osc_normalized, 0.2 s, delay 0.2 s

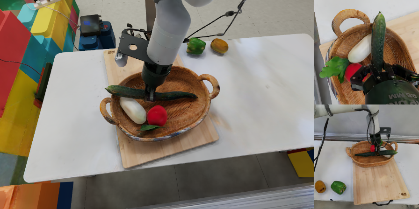R 661 -14 81, 8 -21 -97, -93 -37 0, 33. Camera 909 117 555, -42 -15 -89, -35 94 1

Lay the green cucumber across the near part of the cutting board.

[-0.073, -0.060, 0.183, 0.018, 0.002, 0.007, 1.00]
